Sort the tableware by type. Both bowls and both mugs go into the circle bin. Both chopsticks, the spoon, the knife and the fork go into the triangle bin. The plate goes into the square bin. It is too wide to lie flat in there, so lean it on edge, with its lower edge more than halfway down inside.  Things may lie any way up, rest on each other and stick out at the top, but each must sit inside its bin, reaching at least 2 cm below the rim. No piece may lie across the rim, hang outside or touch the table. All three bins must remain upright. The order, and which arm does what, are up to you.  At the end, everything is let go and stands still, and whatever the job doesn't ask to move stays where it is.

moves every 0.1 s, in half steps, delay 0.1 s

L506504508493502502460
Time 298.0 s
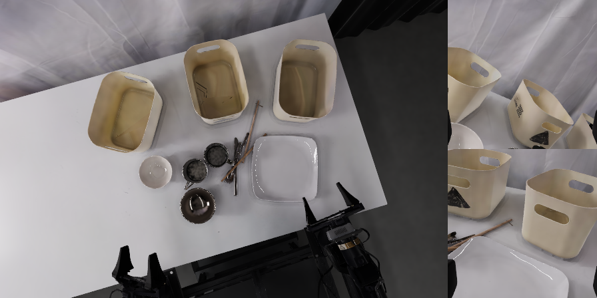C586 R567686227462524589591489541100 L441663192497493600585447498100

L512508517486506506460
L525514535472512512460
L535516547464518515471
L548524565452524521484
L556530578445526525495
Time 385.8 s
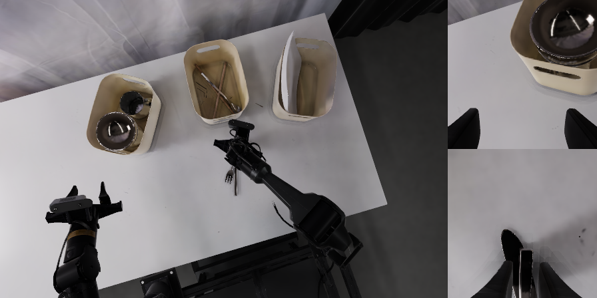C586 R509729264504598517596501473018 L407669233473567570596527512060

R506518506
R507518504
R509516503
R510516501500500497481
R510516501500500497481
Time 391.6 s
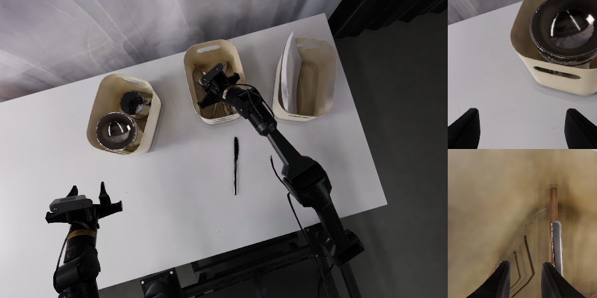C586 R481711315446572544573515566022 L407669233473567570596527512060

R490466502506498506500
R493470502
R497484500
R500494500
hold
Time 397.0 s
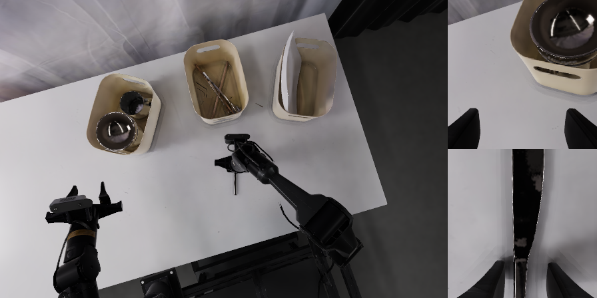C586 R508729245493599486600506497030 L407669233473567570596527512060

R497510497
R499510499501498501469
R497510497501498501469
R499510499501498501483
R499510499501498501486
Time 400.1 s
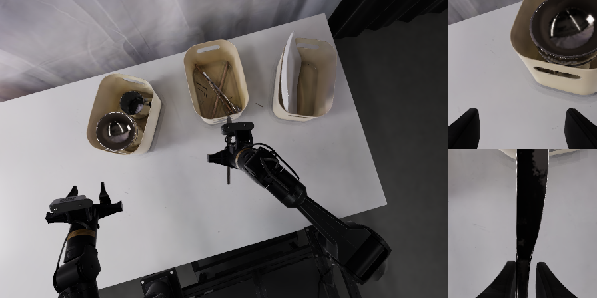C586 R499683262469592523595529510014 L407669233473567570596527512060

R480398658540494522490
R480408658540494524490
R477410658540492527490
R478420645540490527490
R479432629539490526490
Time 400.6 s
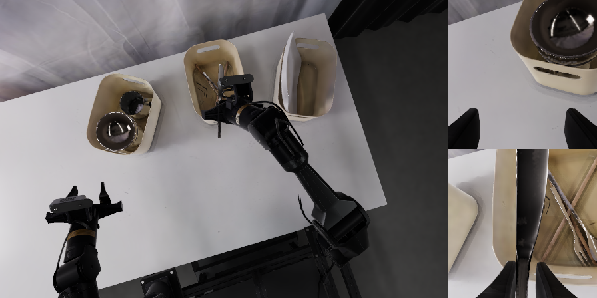C586 R493670294455578542589539524014 L407669233473567570596527512060

R479458598533490518490
R476480574527488512490
R470512552520486505490
R464536541517484500490
R462576525510480496490
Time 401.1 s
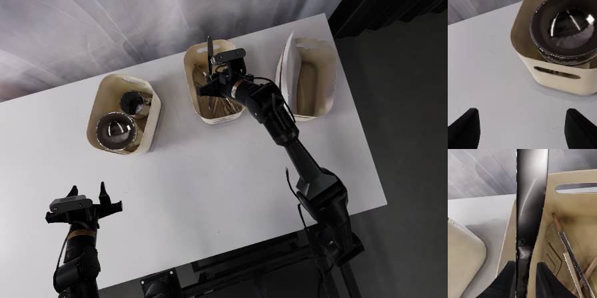C586 R486677309446570547584539537014 L407669233473567570596527512060

R459606514504476493490
R470614499497476492490
R481616491490478493490
R493582490491484497490
R497548494496490502490
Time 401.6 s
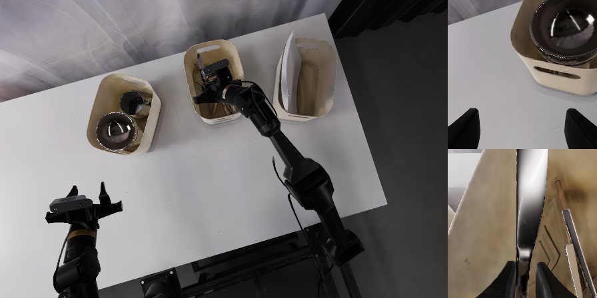C586 R481707308446577534580536547014 L407669233473567570596527512060

R500512503
R502492510506500506490
R505476513507500504490
R505472513506500503490
R506470511506500503514
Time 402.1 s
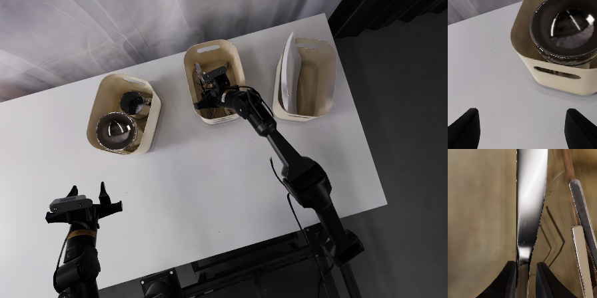C586 R480713308445577532579537548014 L407669233473567570596527512060

R507470510506500503510
R507470510506500503507
R507470510
R504470507
R503472506
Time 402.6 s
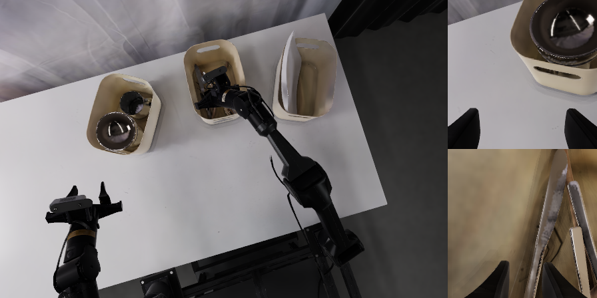C586 R481712308444576533579537549023 L407669233473567570596527512060

R502478504
R500488500
R500496500
hold
hold
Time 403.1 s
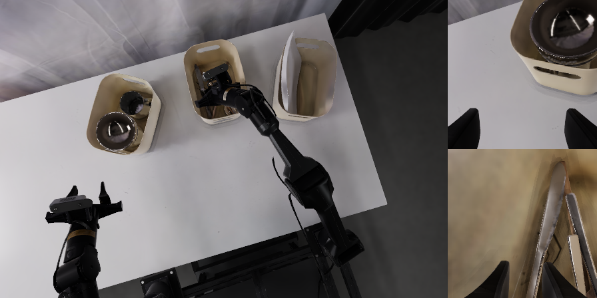C586 R481709309444575534579537549023 L407669233473567570596527512060

hold
R505468483501500496500
R509436467501500493500
R514410442505500486500
R512404423509500479500
R528420424509500479500
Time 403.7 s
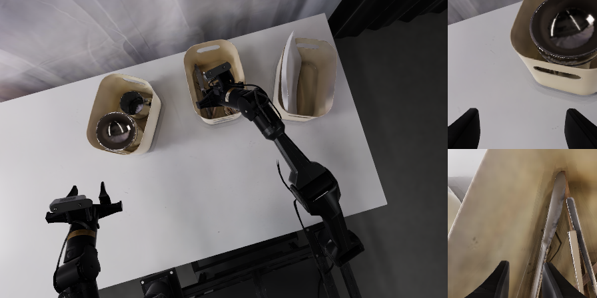C586 R484695303447577537581532550023 L407669233473567570596527512060

R542438435507500481500
R575450439507498484536
R602454439508498486536
R603458427517498488523
R593458417522496491505
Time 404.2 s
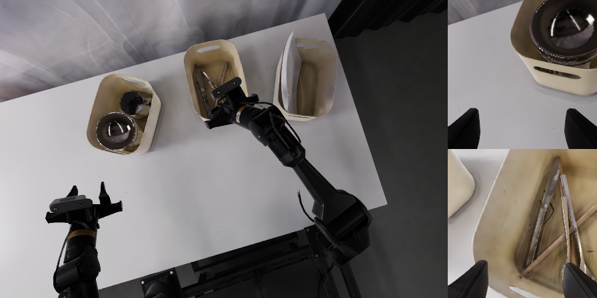C586 R497681287454579539582522553058 L407669233473567570596527512060

R587462403528494494500
R586464394531492494500
R585466399531492494500
R581468406531492496500
R565472426527492498500
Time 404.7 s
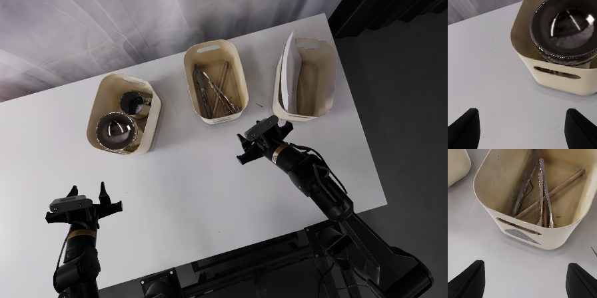C586 R517672266454572552581509558058 L407669233473567570596527512060

R549476442521492498500
R526488467513494498500
R511498486507496498500
R500506497
R499508501
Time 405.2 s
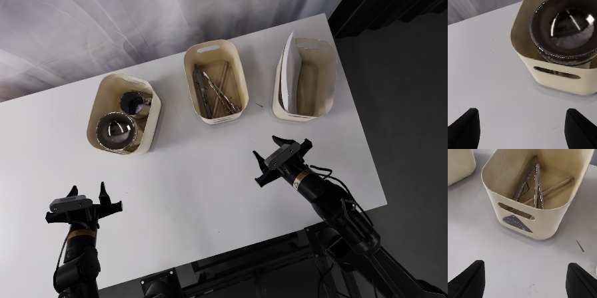C586 R523667259452567557579504561059 L407669233473567570596527512060

R497508500
R497508500
R497506500
R500506500
R500504500
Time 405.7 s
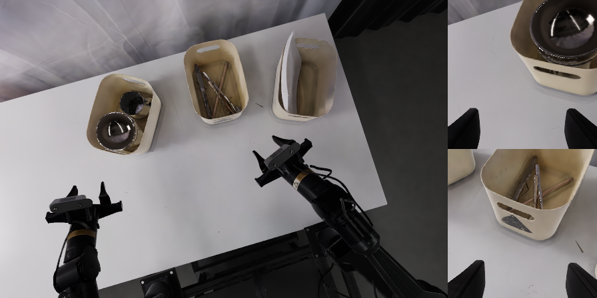C586 R523668259452567557579504561059 L407669233473567570596527512060

hold
hold
hold
hold
hold
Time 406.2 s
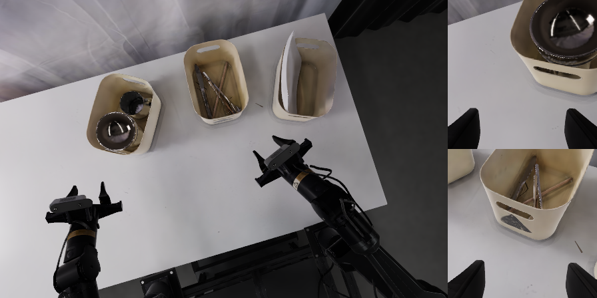C586 R523668259453567557579503562059 L407669233473567570596527512060

hold
hold
hold
hold
hold
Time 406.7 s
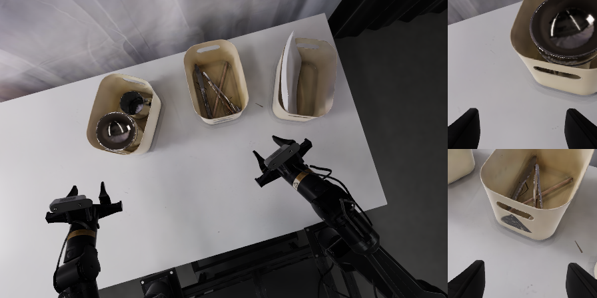C586 R523668259453567557579503562059 L407669233473567570596527512060

hold
hold
hold
hold
hold
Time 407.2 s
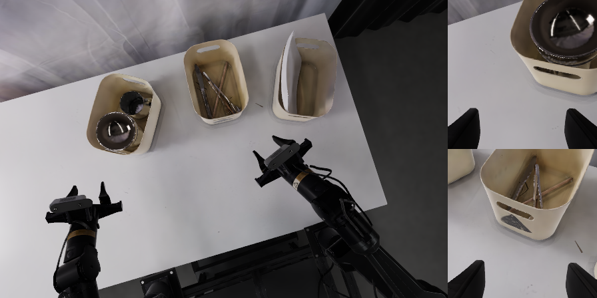C586 R523668259453567557579503562059 L407669233473567570596527512060

done
